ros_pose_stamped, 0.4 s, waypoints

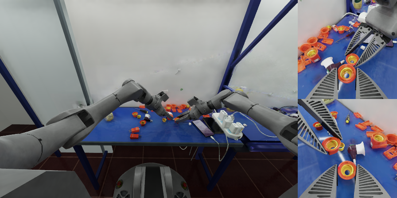R 389 -186 42, 32 61 -72, 89 -46 0, 45. L 377 -116 79, 33 -61 -72, -89 -46 -1, 45. Base. Camera -240 26 569, 87 1 -50, 2 -100 1
right_pose: {position: {x: 0.3888, y: -0.1856, z: 0.0418}, orientation: {x: -0.793, y: -0.483, z: -0.319, w: 0.193}}
right_gripper: {position: 0.0451}
left_pose: {position: {x: 0.3772, y: -0.1160, z: 0.0792}, orientation: {x: 0.792, y: -0.484, z: 0.322, w: 0.189}}
left_gripper: {position: 0.0448}
base: {forward: 0.0000, left: 0.0000, turn_left: 0.000}

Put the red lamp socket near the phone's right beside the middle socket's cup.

right_pose: {position: {x: 0.3891, y: -0.1851, z: 0.0789}, orientation: {x: -0.792, y: -0.483, z: -0.320, w: 0.193}}
right_gripper: {position: 0.0000}
left_pose: {position: {x: 0.3773, y: -0.1160, z: 0.0790}, orientation: {x: 0.792, y: -0.484, z: 0.322, w: 0.188}}
left_gripper: {position: 0.0000}
